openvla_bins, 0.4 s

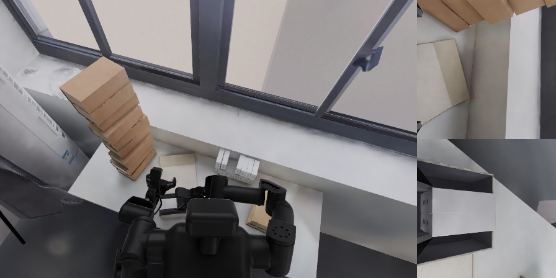R -161 352 1257, -68 44 58, -11 -85 52, 50. L -227 185 1174, 11 -39 91, 98 19 -4, 107. Camera 1325, 3 -52 -85

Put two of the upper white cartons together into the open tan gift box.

128 129 128 129 127 128 150 128 128 128 128 128 128 255
